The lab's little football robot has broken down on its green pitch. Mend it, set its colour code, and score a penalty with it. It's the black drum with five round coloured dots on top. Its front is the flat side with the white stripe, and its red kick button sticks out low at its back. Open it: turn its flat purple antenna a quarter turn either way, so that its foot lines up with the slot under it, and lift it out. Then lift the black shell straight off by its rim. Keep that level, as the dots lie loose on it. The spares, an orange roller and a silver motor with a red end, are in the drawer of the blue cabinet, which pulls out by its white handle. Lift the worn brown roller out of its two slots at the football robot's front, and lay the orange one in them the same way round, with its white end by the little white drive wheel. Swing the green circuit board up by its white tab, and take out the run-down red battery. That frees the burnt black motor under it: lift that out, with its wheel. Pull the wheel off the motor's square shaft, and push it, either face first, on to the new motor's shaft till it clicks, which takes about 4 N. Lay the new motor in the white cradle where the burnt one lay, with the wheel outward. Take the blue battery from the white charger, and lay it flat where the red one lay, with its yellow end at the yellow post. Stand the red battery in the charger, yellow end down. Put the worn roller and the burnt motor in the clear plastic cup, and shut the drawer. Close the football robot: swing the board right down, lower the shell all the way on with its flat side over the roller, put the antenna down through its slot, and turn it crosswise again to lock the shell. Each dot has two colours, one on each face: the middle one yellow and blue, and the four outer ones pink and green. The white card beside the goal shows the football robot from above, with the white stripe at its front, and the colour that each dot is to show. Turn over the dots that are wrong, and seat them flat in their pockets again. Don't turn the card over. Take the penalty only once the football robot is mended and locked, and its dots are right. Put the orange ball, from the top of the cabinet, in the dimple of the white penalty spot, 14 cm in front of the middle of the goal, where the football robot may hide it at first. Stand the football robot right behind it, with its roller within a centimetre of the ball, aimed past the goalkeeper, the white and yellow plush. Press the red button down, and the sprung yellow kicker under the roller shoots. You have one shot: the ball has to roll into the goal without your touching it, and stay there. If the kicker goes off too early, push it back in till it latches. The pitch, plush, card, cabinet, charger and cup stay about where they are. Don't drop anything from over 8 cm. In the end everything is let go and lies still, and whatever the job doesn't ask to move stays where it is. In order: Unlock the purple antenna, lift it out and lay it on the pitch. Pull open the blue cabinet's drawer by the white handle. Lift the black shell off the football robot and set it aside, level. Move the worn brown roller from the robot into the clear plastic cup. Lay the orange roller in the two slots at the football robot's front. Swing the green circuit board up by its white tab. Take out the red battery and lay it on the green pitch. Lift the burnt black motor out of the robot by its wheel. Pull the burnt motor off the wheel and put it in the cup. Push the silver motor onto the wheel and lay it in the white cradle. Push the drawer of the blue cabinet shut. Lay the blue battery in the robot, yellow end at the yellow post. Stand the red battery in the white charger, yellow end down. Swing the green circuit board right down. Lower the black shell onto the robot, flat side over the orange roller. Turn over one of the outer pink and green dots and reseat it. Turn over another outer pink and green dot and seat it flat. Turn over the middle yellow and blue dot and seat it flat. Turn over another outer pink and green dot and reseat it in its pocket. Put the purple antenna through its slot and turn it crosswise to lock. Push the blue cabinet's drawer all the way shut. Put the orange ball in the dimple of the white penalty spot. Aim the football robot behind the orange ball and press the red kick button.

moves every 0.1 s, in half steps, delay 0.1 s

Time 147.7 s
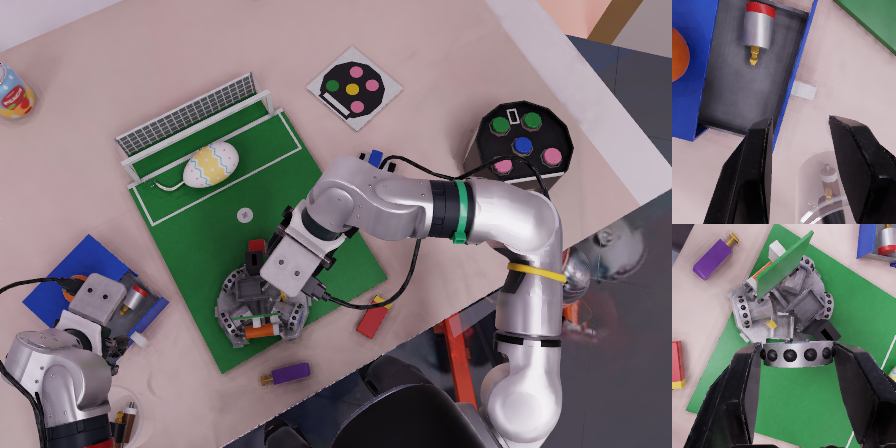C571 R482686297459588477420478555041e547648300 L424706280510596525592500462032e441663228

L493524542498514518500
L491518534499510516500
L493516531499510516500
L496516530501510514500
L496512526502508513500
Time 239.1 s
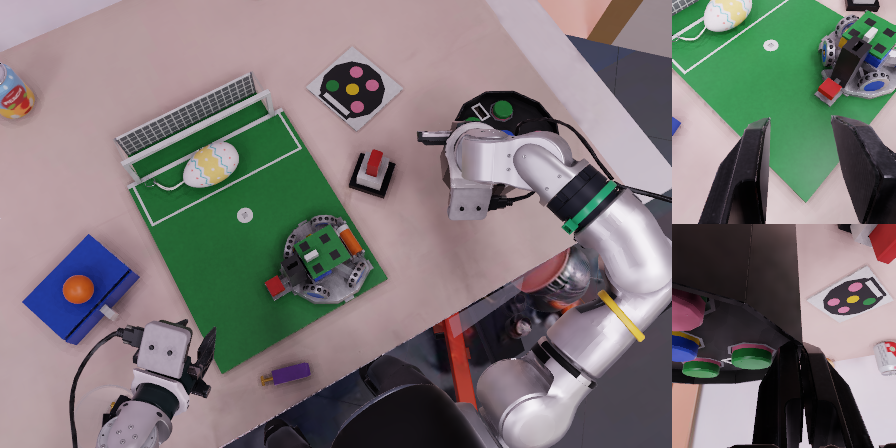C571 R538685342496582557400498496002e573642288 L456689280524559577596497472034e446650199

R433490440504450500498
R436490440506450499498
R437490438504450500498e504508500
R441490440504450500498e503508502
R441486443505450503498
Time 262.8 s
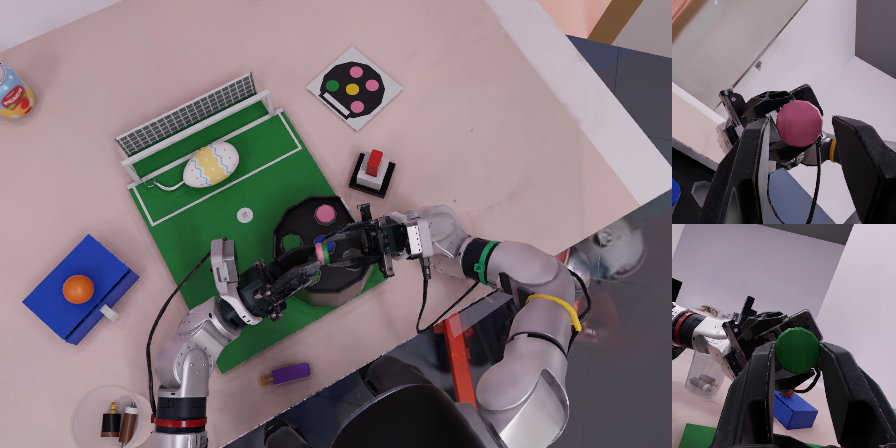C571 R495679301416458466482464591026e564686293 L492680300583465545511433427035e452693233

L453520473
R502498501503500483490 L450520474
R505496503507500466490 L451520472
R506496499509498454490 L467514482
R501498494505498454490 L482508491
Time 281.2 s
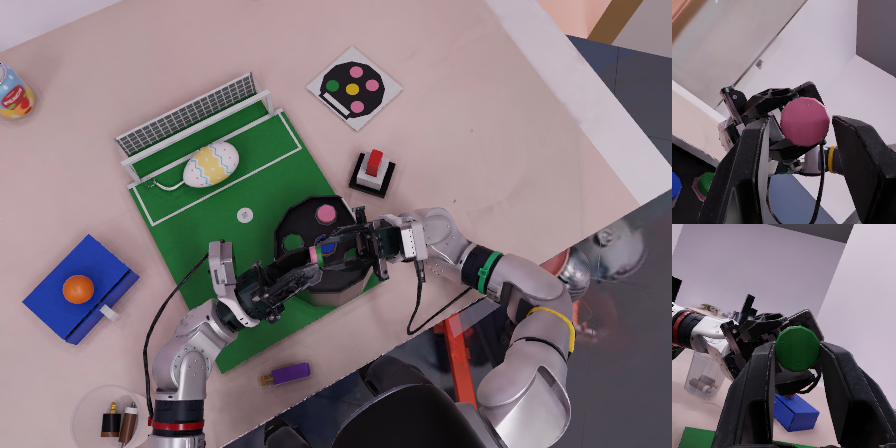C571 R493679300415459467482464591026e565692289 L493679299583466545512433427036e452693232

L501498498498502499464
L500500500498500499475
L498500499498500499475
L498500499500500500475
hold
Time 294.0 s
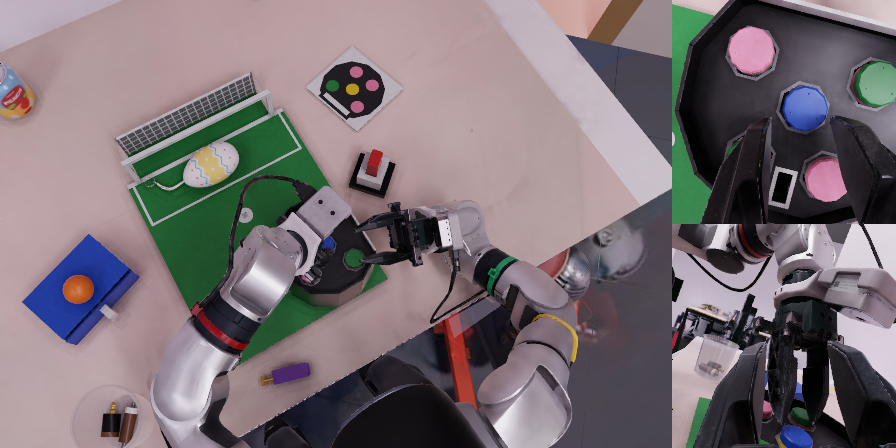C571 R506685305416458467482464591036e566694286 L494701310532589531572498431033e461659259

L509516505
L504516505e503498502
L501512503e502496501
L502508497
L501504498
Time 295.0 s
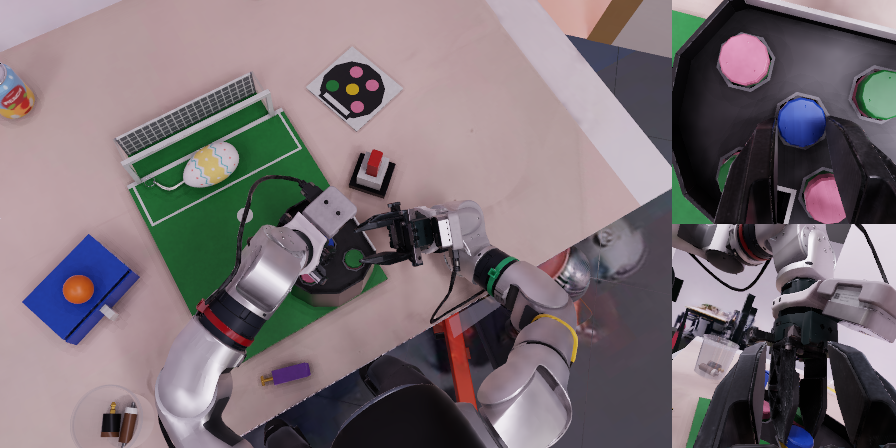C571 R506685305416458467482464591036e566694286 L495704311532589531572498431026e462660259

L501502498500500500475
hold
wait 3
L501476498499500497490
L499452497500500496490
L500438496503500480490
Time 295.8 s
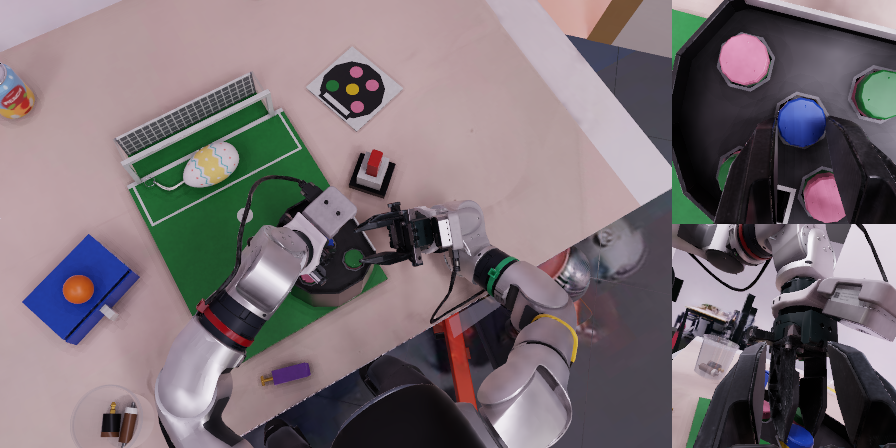C571 R506685305416458467482464591036e566694286 L495702311532589531572499431026e462659259

L501442494506498464490
L505450491508498453490
L511452490507502450490
L512450491509502451490
L510450492509502451490
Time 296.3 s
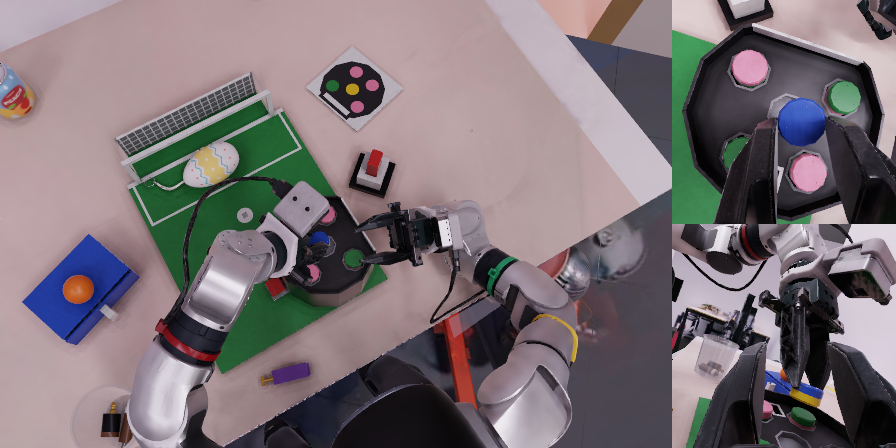C571 R506685305416458467482464591036e566694286 L494693309553578535572481433026e455660254

L511454490509502451490
L511454490512502451490
L511456490512500451490
L511454490512500451490
L510456492512502451490
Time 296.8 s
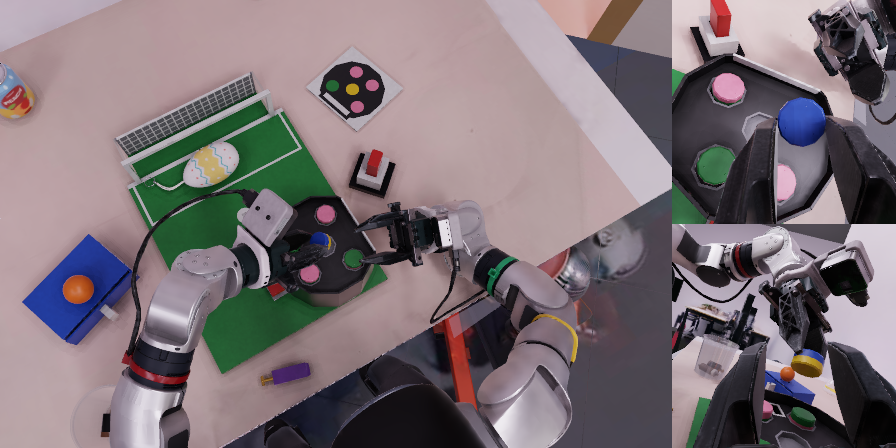C571 R506685305416458467482464591036e566694286 L494687307575554539563460434026e449667247

L506458490513502452490
L505462489513500452490
L505462489513500452490
L505464489512500451490
L504466490513500452490
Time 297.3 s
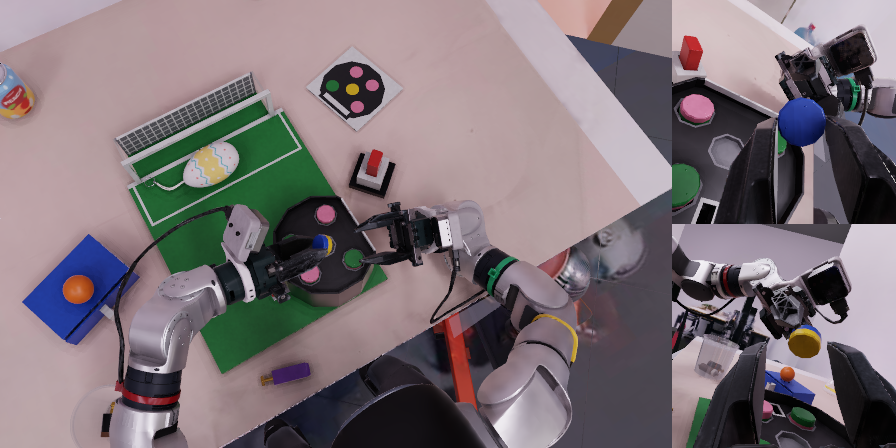C571 R506685305416458467482464591036e566694286 L494684304587523543548443433026e447676241

L505470489513500452490
L505472489514500450490
L503474488514500450490
L501476487514500450490
R490496496 L499478490511500462490
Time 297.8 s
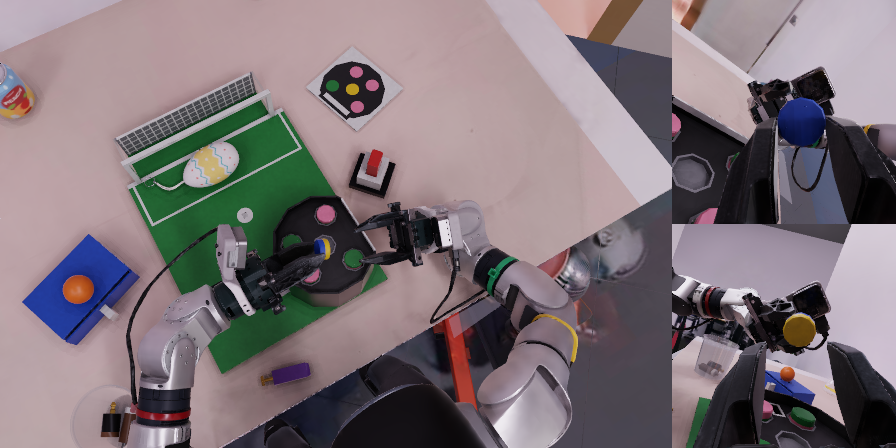C571 R506685305416458467482464591036e566694286 L494682302588489546528433431026e449687236

R484492492 L500480493508500472490
R479490489 L499484494507502481490
R480488490 L501486494506502483490
R482488491 L500488496506502487490
R485490491 L501488494506502487490
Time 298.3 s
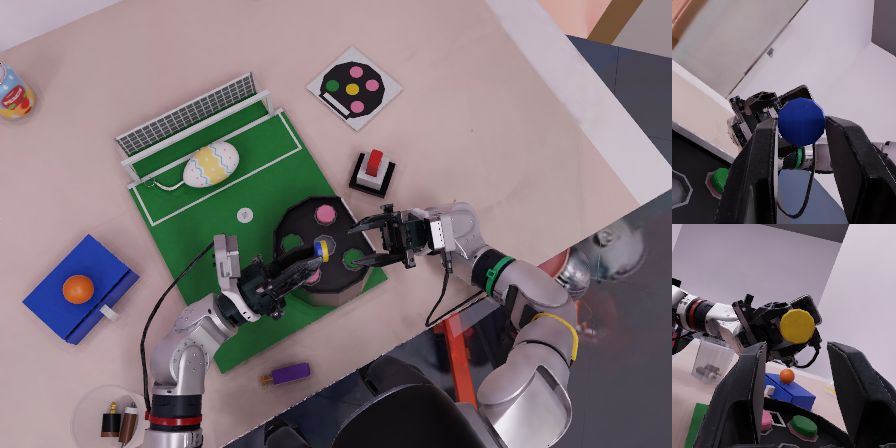C571 R503684304415458468482465592036e566694287 L494681301585473546517432429026e451692234

R485490491 L500490496506502487490
R485490493 L500490496504500486490
R490492494 L502490497504500490490
R495494497 L503488495504502493490
R498496496 L505488496505502496490
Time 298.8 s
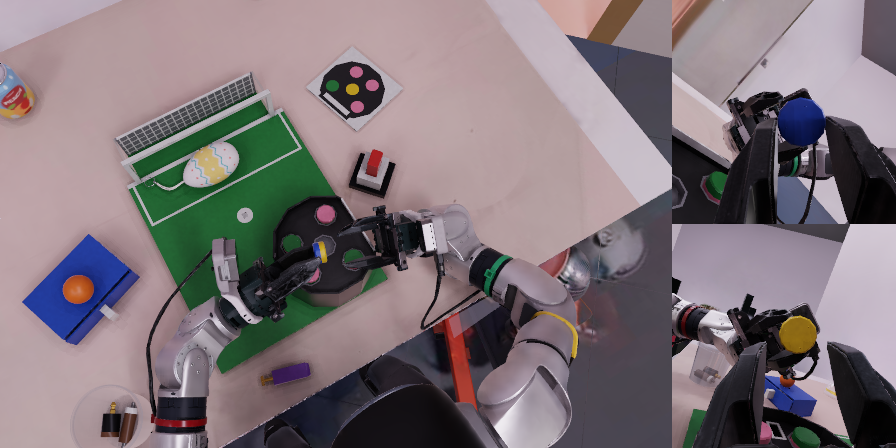C571 R500683303415458467482464592036e566693287 L493681301582468546513431428026e452693233

R498496499 L505488496505502496490
R498496499 L505488496
L503492495
L502496497
hold
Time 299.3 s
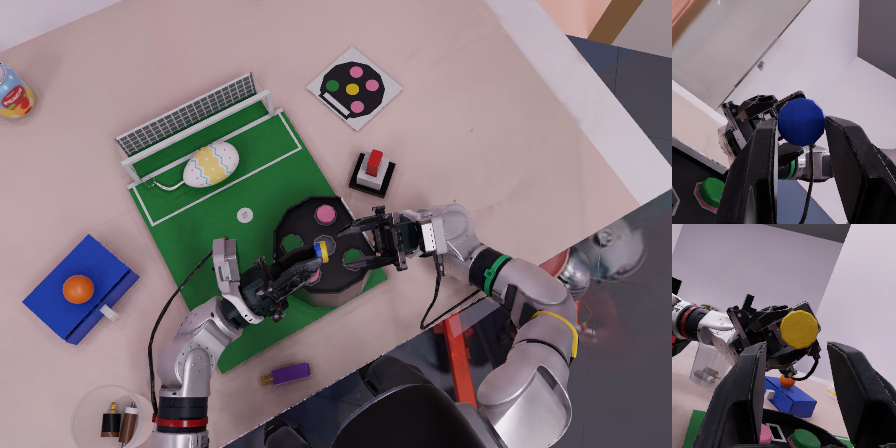C571 R500682303415458467482464592036e566693288 L494680301582466545512433427026e453693233

hold
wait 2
R492494498
R483492497502498501500
R482492496
R483494497
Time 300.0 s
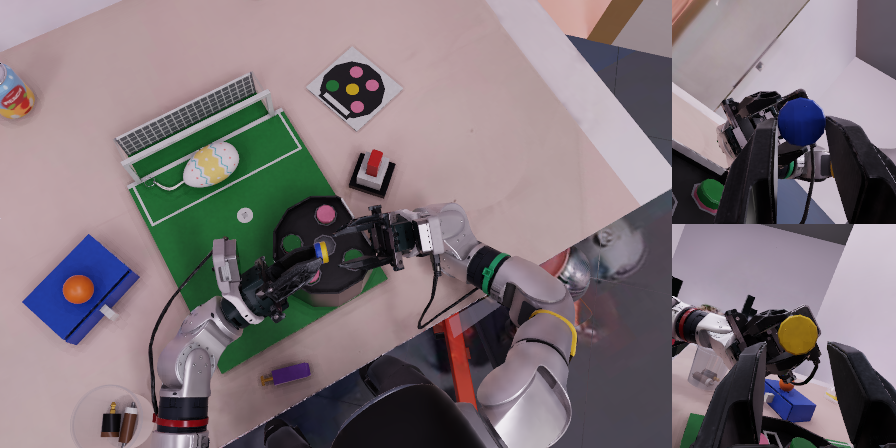C571 R499681302416458466482462591036e565693288 L494679301582465545512433427026e453694233

R488498500
R489496495
R487494494
R484494492
R489496495
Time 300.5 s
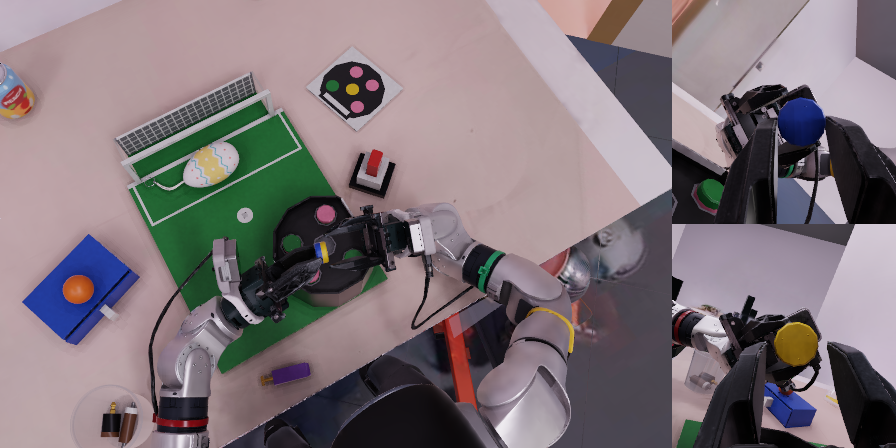C571 R496680302416458466482463591036e564693289 L494679301582465545512433427026e453694233

R494500499
hold
hold
R498500499500500500464
R498500499500500500464
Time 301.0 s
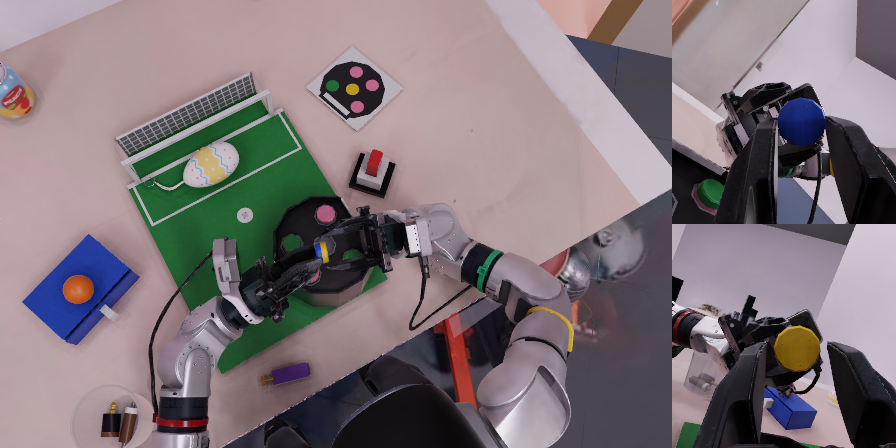C571 R495679301416458466482462591031e564692289 L494679301582465545512433427026e453694233

R500500500500500500475
R500500500500500500475
R500500500500500500475
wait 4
L500500500500500500514
L500500500500500500512
L500498500500500500510
hold
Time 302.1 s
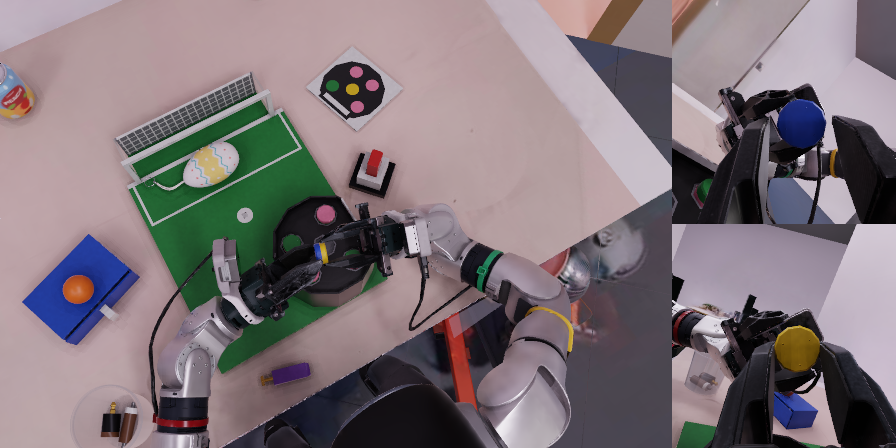C571 R495679301416459466481462591026e564692289 L494679301582465545512433427035e453694233

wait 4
L482506491
L467514482
L453520473
L450524474
R498498503503500483490 L450524474
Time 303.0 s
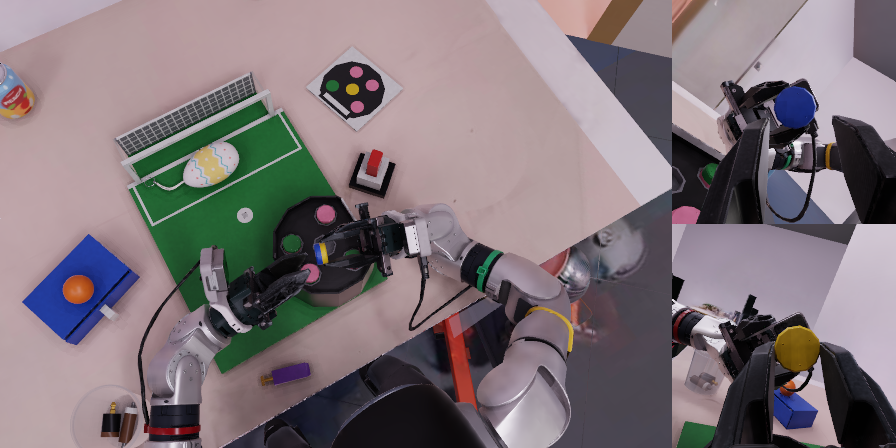C571 R495679301416459466481462591026e565691289 L489681297582464545511433427035e451693231

R496496507504500467490 L449524476
R494498506507500455490 L466518483
R491500504503500453490 L481510493
R491504506504500451490 L492506498
R493508507504500451490 L493506500
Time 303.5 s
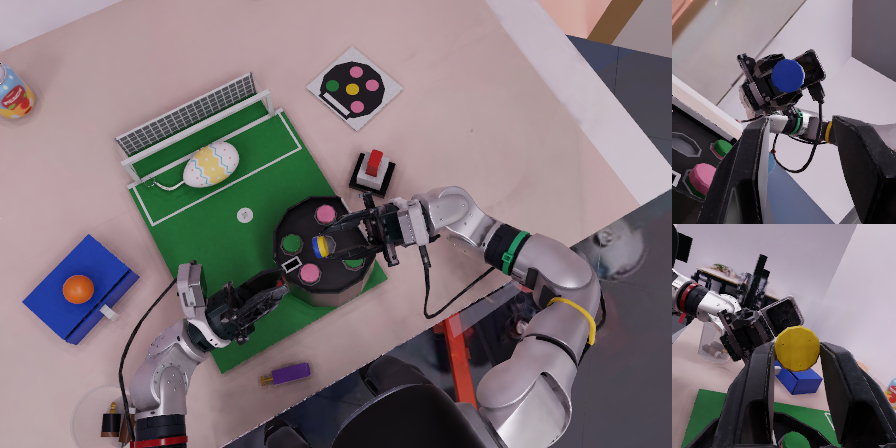C571 R494678303408483465473463589026e571681292 L482684294582464544510433426036e449692228

R495516509503502453490 L493506500
R496518510503504453490 L493506500
R498522511504504451490 L496504500
R499522513504504451490 L496502500
R499526513504504451490
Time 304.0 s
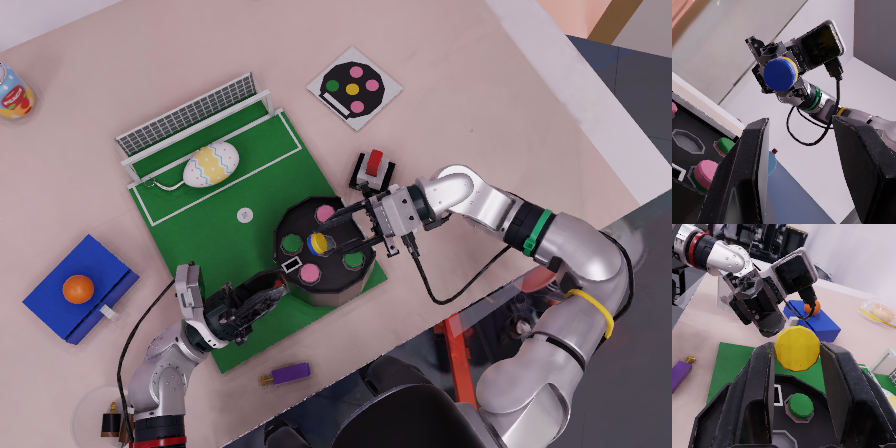C571 R493680305408517465461470587026e573669294 L482684294582465545511433427036e449692227

R501528514505504449490
R502530515505504449490
R504530517505504449490
R506532518505506449490
R506534518505506449490
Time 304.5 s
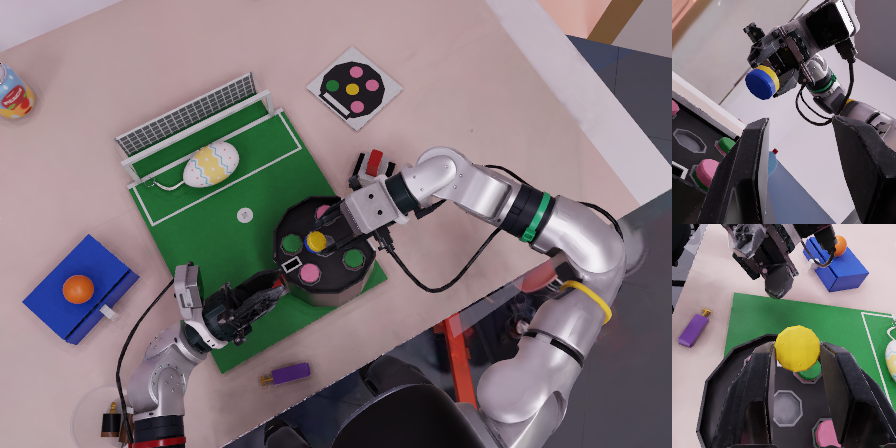C571 R492684306420550467452480586026e569662296 L481684294582465545511433427036e449692227

R507538519505506449490
R506540520505508449490
R508540521505508454490
R506538520506508459490
R507532519504508467490
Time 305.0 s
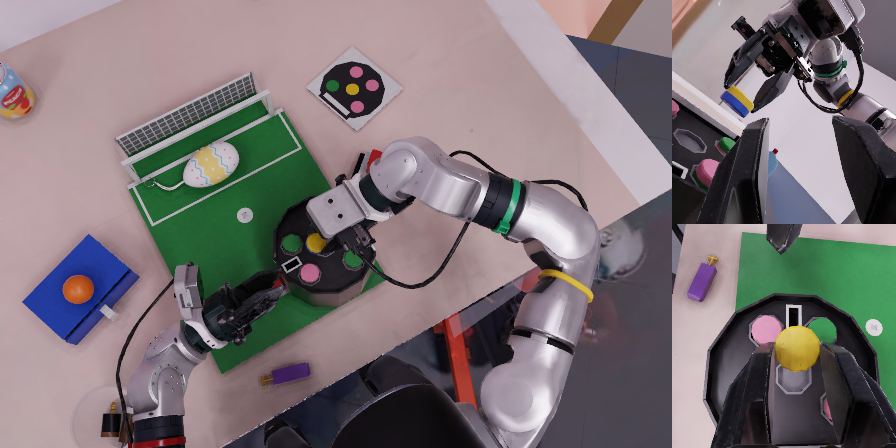C571 R492691308442576471448493585026e561658300 L481684294582465545511433427036e449692227

R506524518505506473490
R505518515504506479490
R503516514504504482490
R503516514504504482490
R502514515504504482490
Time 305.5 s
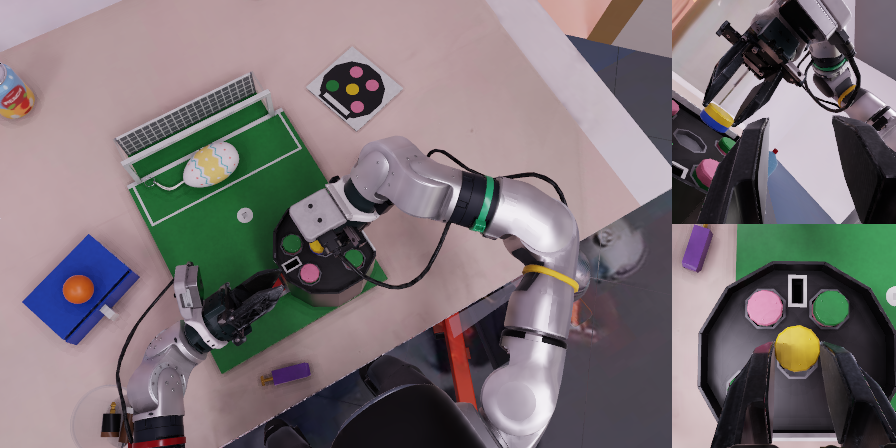C571 R493697309457586474448500586026e555656301 L481684294582465545511433427036e449692227

R502508513504504486490
R503502511502504492490
R501498510
R499496509
R498496508
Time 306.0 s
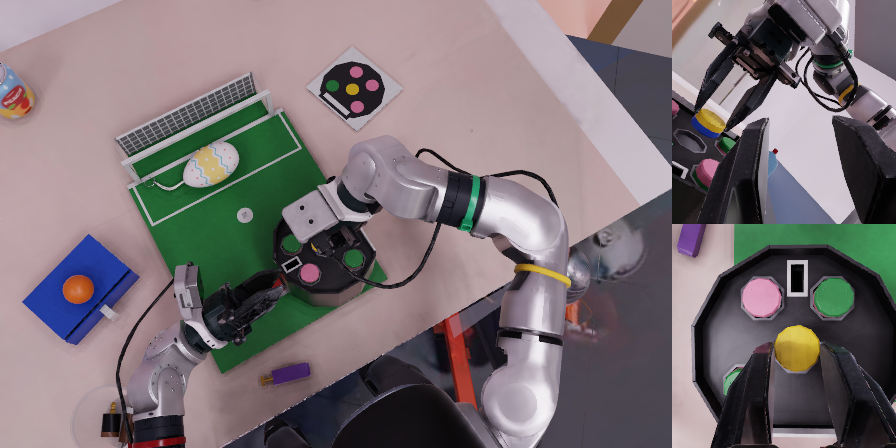C571 R493699310464590475449503586026e552656301 L481684294582465545511433427036e449692227

R499496506
R499496506
R500498504
hold
hold
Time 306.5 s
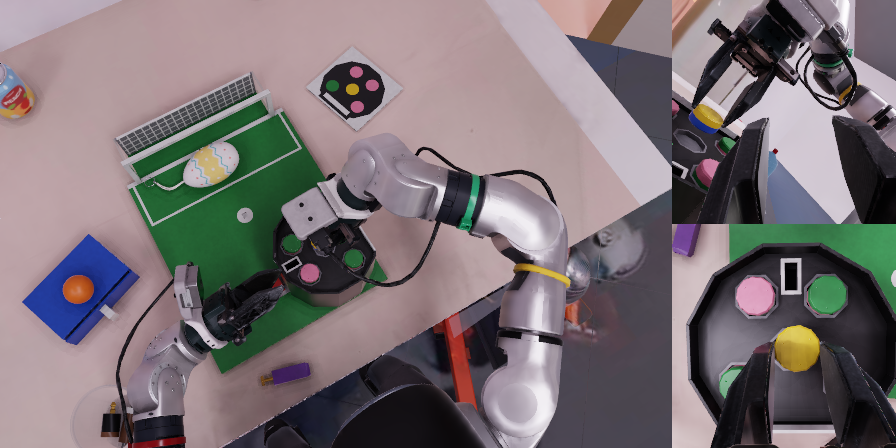C571 R493698311464590476450502586026e552656301 L481684294582465545511433427036e449692227

hold
R503506499501500503490
R506512501
R507516500
R503510499501500503490
R501510498
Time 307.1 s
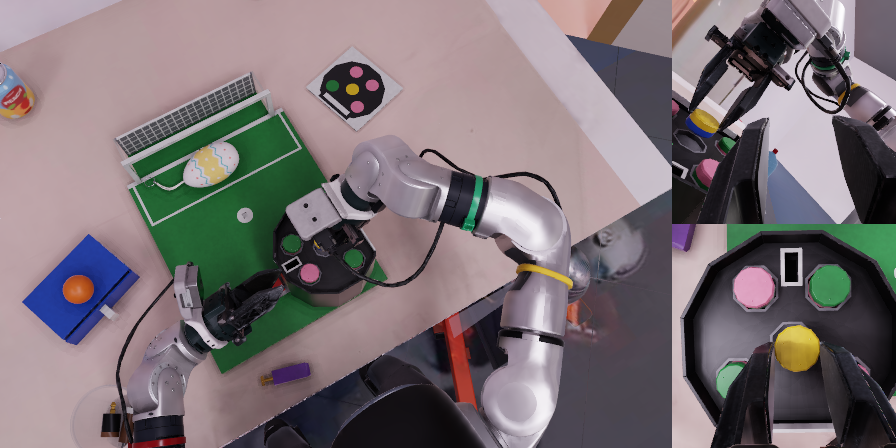C571 R494700311463590477450502587026e553657301 L481684294582465545511433427036e449692227

R501512498
R501516498
R501510498
R500504500
hold
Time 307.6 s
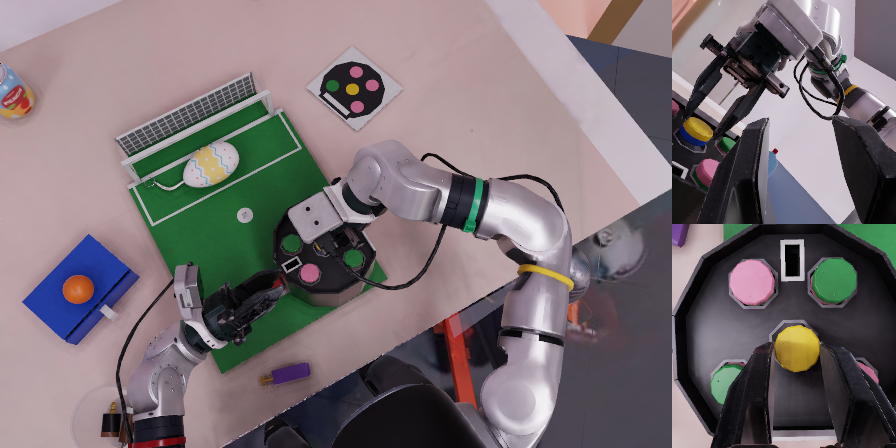C571 R494703311463590477450501587026e553658301 L481684294582465545511433427036e449692227

hold
hold
R501508498
R501512498
R499516497
R498516499500502500490
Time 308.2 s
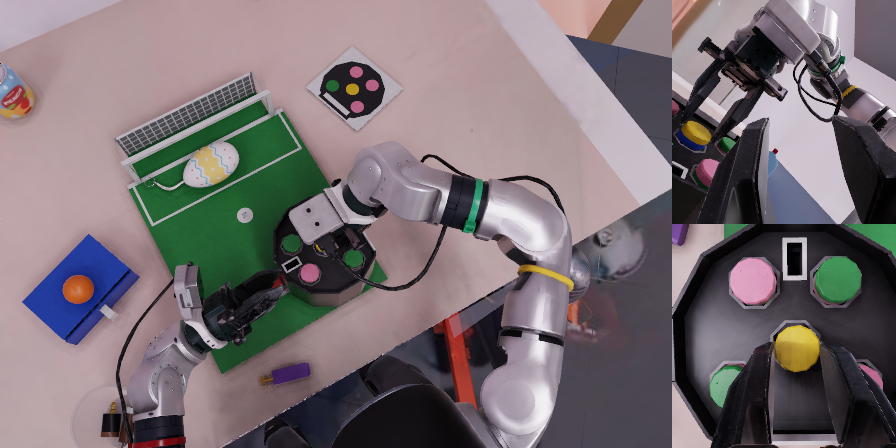C571 R495704311462590477450501586026e554658301 L481684294582465545511433427036e449692227

R499512497
R500508500
R500500500
R500500500500500500490
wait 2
R500502500500500500514
R500500500500500500508
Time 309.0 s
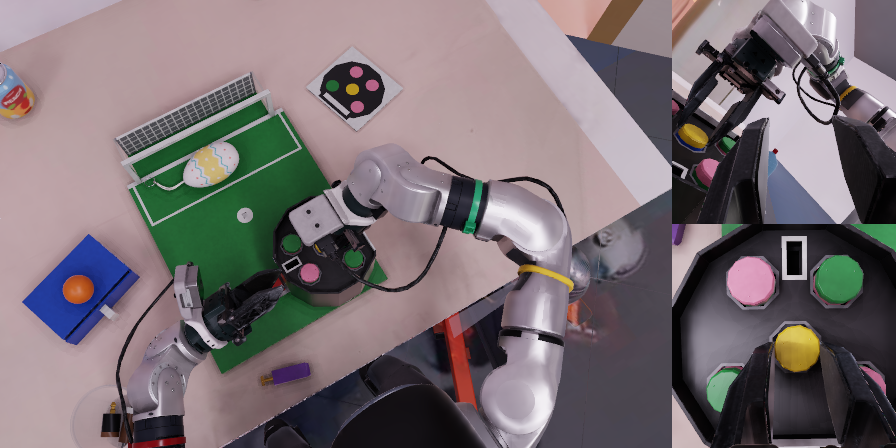C571 R494705311462590477450501587026e554659302 L481684294582465545511433427036e449692227

R500500500500500500506
hold
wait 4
R509478505
R517456510500504500500
R495458511500516500500
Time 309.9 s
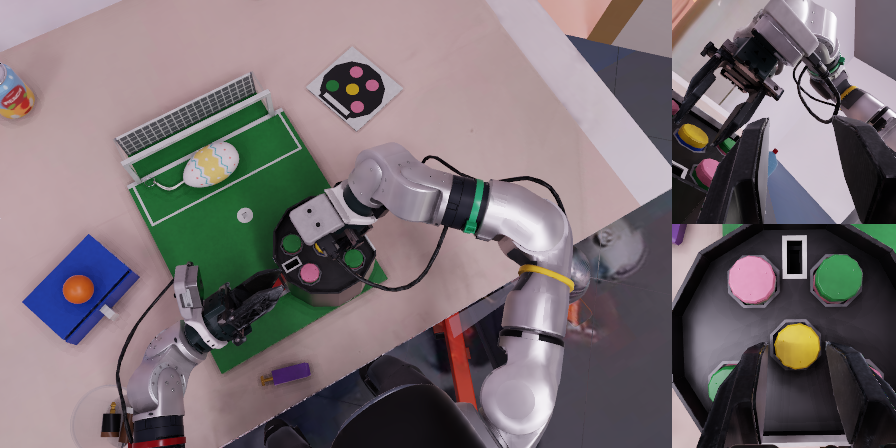C571 R495703312462590477450501587034e554658301 L481684294582465545511433427036e449692227

R476476509498524499500
R466490502497526498500
R472494504498524499500
R476496504498520499500
R479496504499516502500
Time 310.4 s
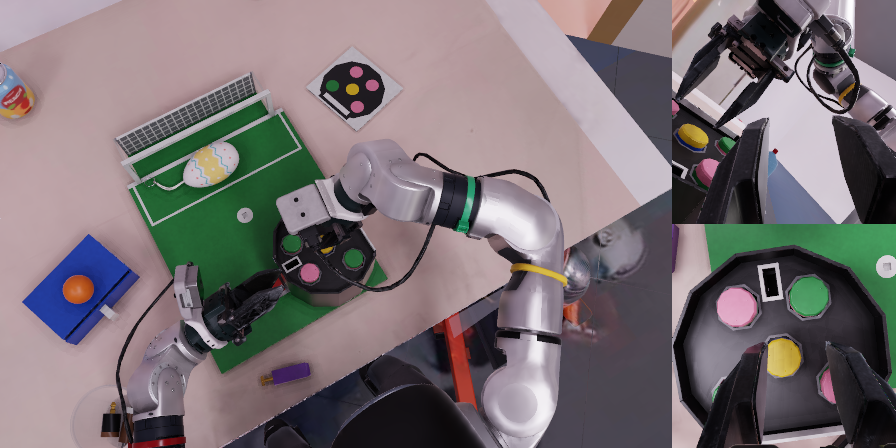C571 R491699313461590482463502593034e550656302 L481684294582465545511433427036e449692227

R479496504499514502500
R480494502500514500500
R480496502500514500500
R485494502500512500500
R492494502499508502500
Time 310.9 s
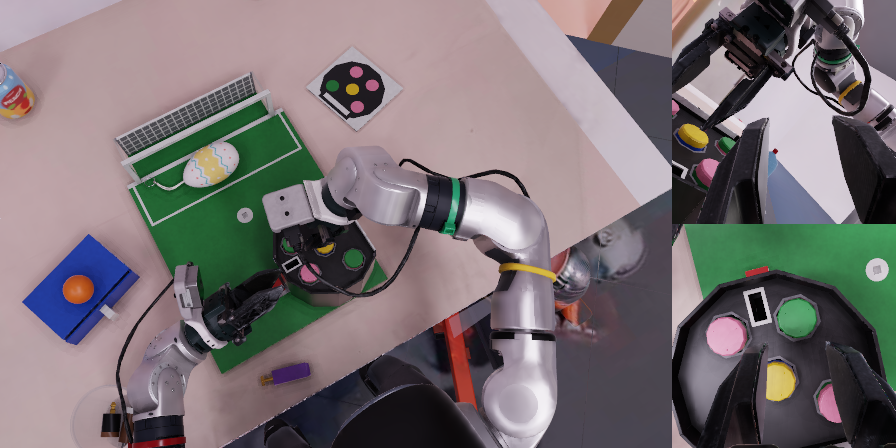C571 R487700313460590486472503596034e546656302 L481684294582465545511433427036e449692227

R494494501
R496494502
R498496503
R499496502
R497496501
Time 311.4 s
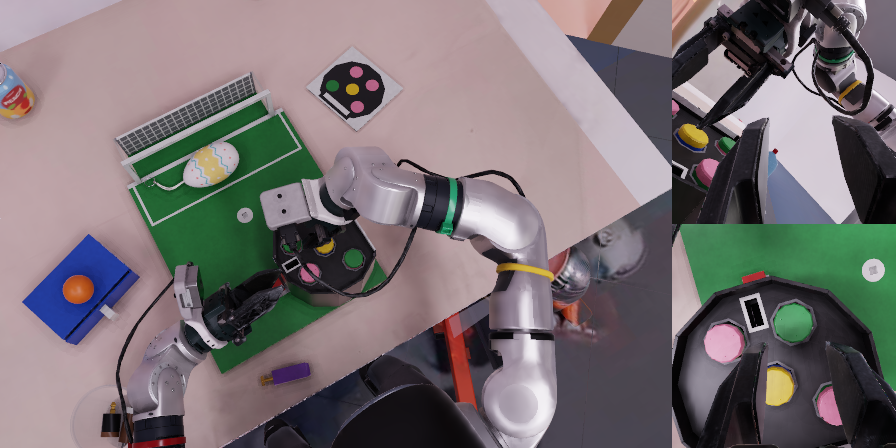C571 R486699313459590486475503597034e546656302 L481684294582465545511433427036e449692227

R497496501
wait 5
R495510497503498499500
R490518494
R489522491503498502500
R494516494
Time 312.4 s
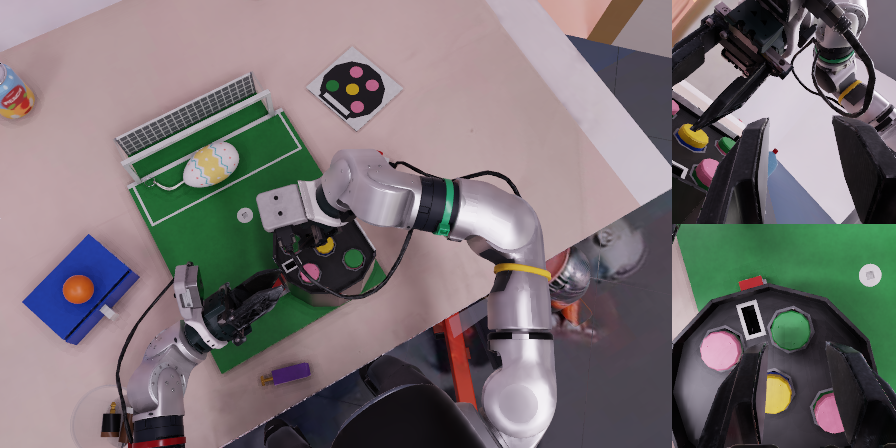C571 R485700313458590488474501597034e545657302 L481684294582465545511433427036e449692227

R496514495
R497514498
R496516495
R493516496
R493516496
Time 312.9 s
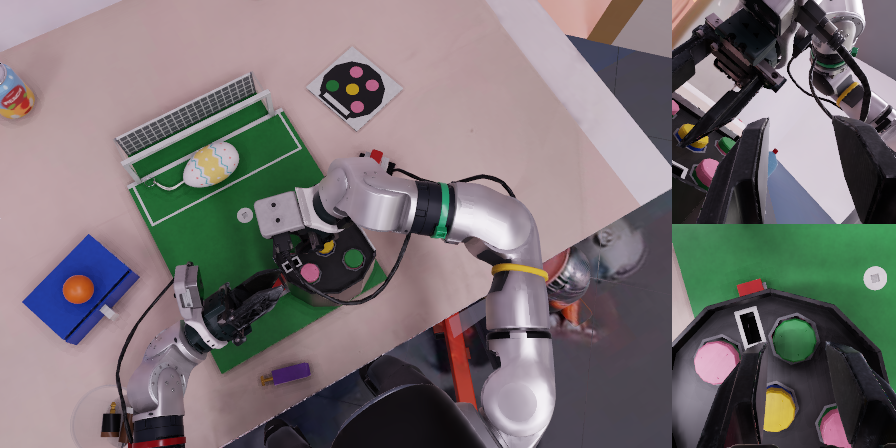C571 R484703312458590488474500597034e544659302 L481684294582465545511433427036e449692227

R495514497
R500510500
R500506500
R500504500
R500504500
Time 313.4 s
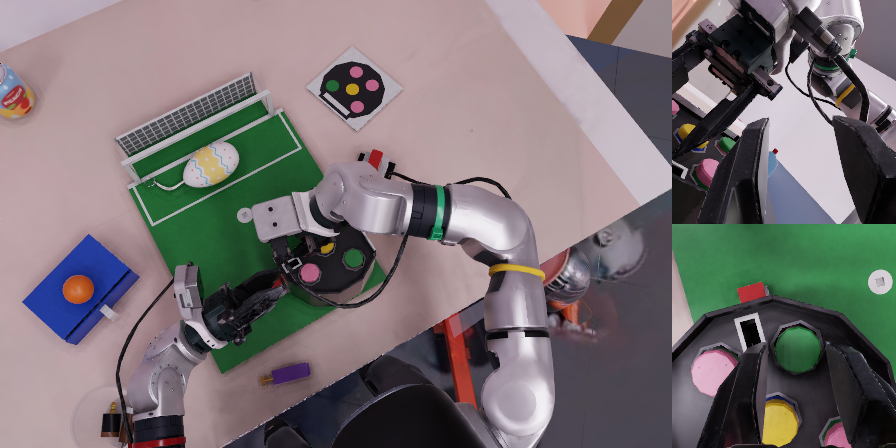C571 R483704311458590488474500596034e543660302 L481684294582465545511433427036e449692227

R501504498500500500466
R501504498500500500466
R500502500501500498475
R502502501501500498475
R502502501501500498475
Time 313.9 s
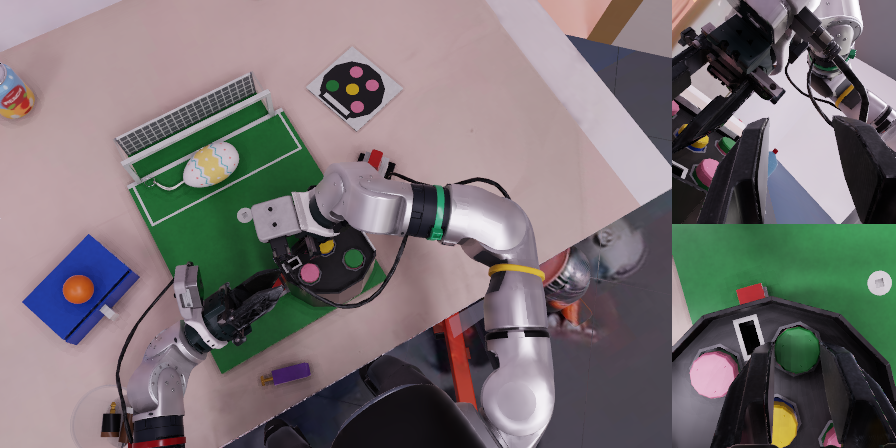C571 R482705311457590488474500596026e544660302 L481684294582465545511433427036e449692227

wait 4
R503478499499500502490
R503452499
R503438495499496521490
R506438490499494537490
R505444484497492550490
R498442477498488553490
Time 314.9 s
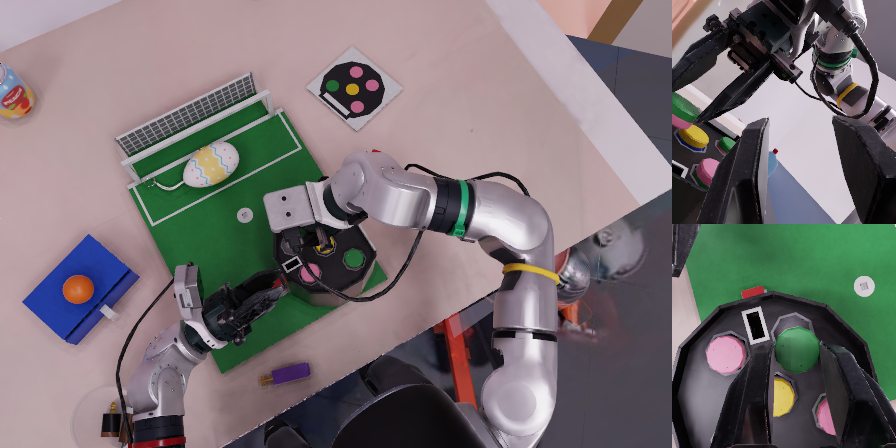C571 R485697312449585488474498597026e550658302 L481684294582465545511433427036e449692227

R495444478500488554490
R495444481501488555490
R497446482501488555490
R499446483501488555490
R499448483501488555490
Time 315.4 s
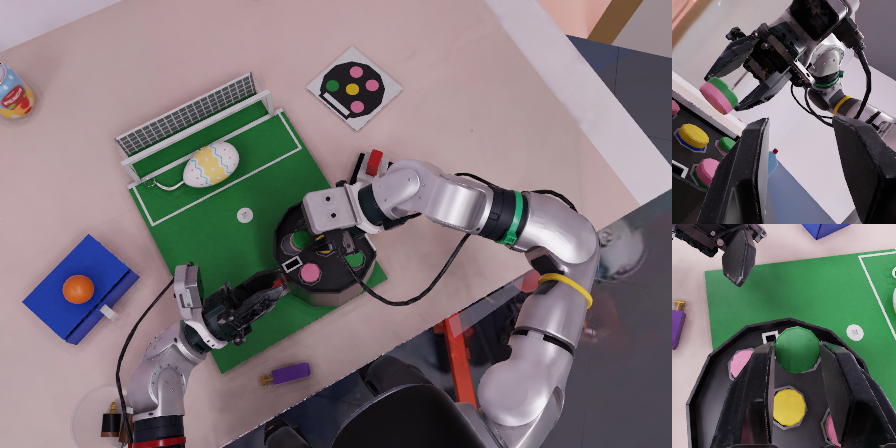C571 R487690309424562482471491595026e565664299 L481684294582465545511433427036e449692227

R501450484503490556490
R502452485503490556490
R506452487503490556490
R506452487503492556490
R509456489503492556490
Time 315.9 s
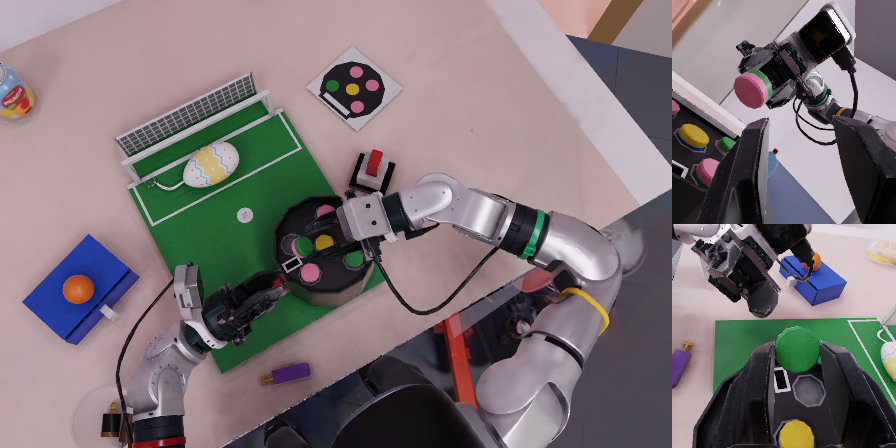C571 R488685305408531476469482593026e572671294 L481684294582465545511433427036e449692227

R510462487502492553490e506556483
R514464490504492551490e499560483
R515470491505494553490
R518472494505496553490
R518482490504494551490
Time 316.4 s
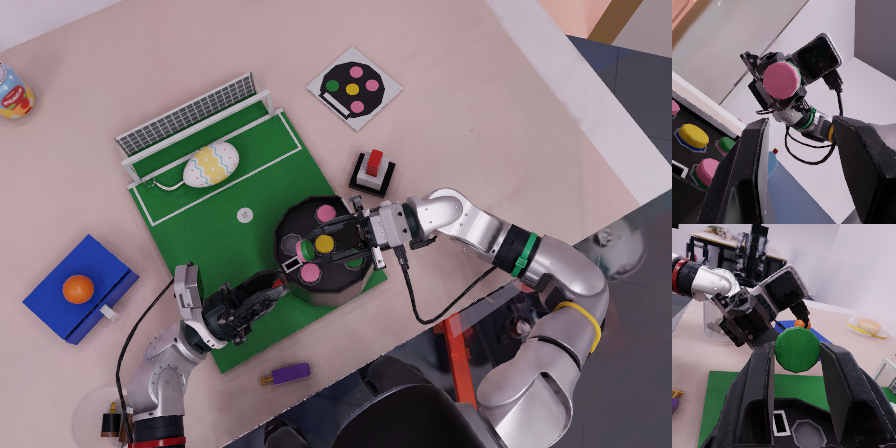C571 R490680302405495471473473592026e572683290 L481684294582465545511433427036e449692227

R520488491503494549490
R519494493504496540490 L511496505
R515496498504498528490 L518494509
R513496498503500518490 L521490511
R510496499501500514490 L520490510
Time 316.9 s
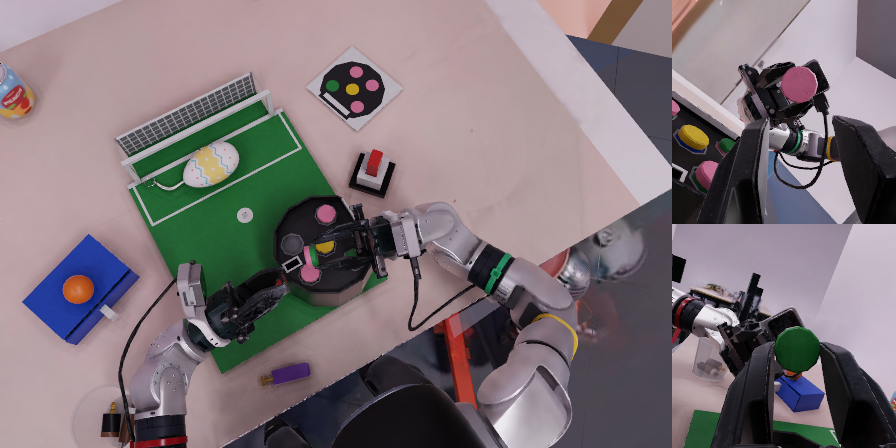C571 R492679300411469467478465591026e567694287 L483684294582465546512433427036e450692228

R510494499499500513490 L518490509
R510496499499500513490 L518490509
R510496499499500513490 L518490509
R510496499499498513490 L519490507
R508496498499500509490 L514494504
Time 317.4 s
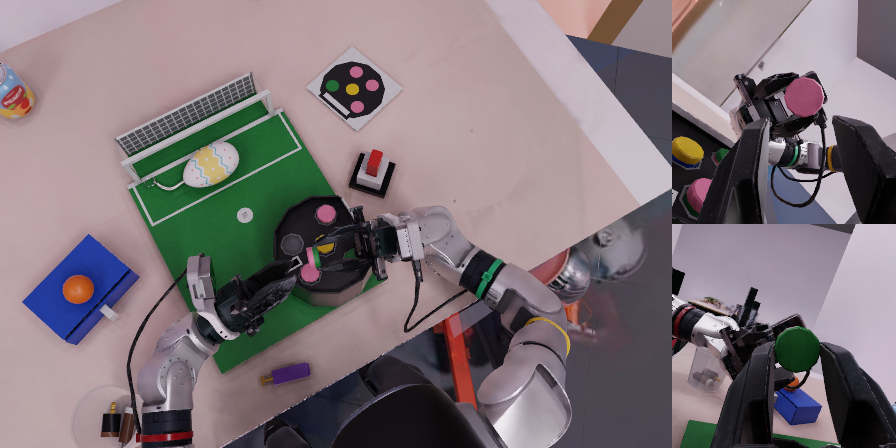C571 R493679300414462466480463591026e564696286 L486683296582465546512433427036e450693229

R507496500 L509494501
R506494499 L504496500
R506494499 L504496500
R506494499 L504496500
R504496500 L504496500
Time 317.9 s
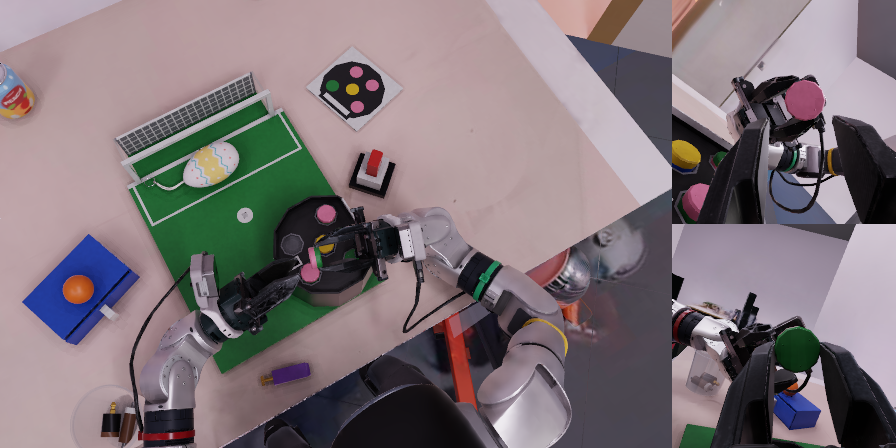C571 R493679300415460466481463591026e564697285 L487682297582465546512433427036e451693229

R502496501 L504498500
hold
hold
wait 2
L514490504499502502500
L527482510
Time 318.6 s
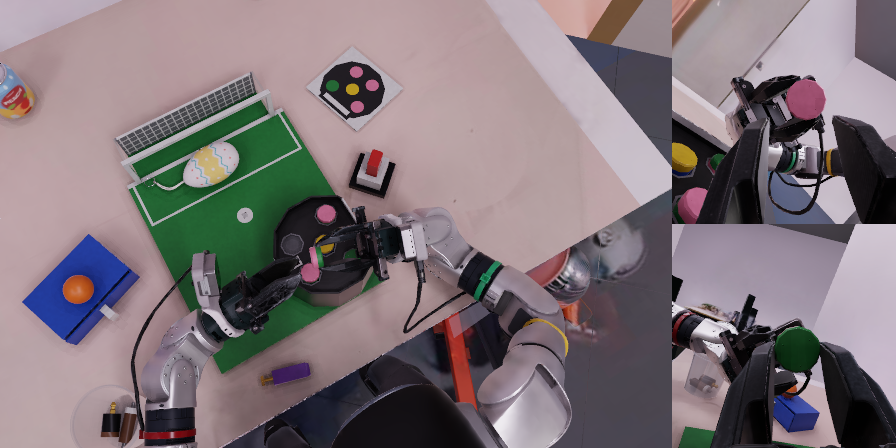C571 R494679300415459466482463591026e564697285 L487682297582465545512433427036e451693230

L527482510
L521488508
L514494508
L510496506
L505498503
